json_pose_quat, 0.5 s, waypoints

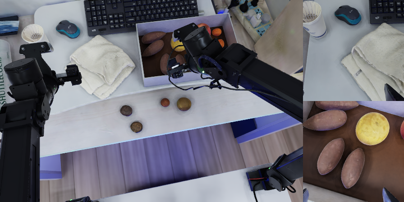R 397 -80 174, 56 14 -82, 25 -97 1, 77. L 407 308 217, 75 -3 -67, -3 -100 0, 87. Camera 73 93 821, 31 -6 -95, -18 -98 1
{"right": {"position": [0.397, -0.080, 0.174], "rotation": [0.033, -0.946, -0.124, -0.298], "gripper": 0.077}, "left": {"position": [0.407, 0.308, 0.217], "rotation": [0.008, 0.912, -0.015, 0.409], "gripper": 0.087}}

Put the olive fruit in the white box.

{"right": {"position": [0.280, -0.076, 0.099], "rotation": [0.026, -0.940, -0.078, -0.331], "gripper": 0.079}, "left": {"rotation": [0.006, 0.912, -0.016, 0.410]}}
